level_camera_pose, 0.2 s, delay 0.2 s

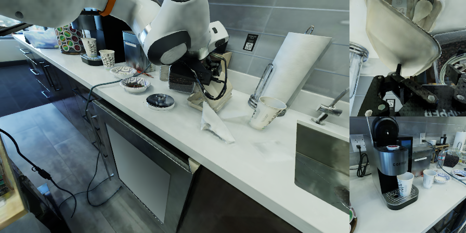R 139 183 576, 37 67 65, -87 0 50, 88. Camera 326, 6 58 81, 100 -10 0
R535546394537567565413500550088

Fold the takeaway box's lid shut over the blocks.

R524555397520573565404500529088
